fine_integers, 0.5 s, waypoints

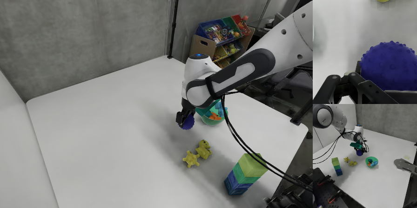R 648 153 85, -5 -1 -100, -27 96 1, 78. Camera 281 543 655, 65 -38 -67, -47 -88 4
64771,15292,8523,4147,-30639,1,7813

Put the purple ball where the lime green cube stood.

66598,16580,5123,3921,-31100,19,3806
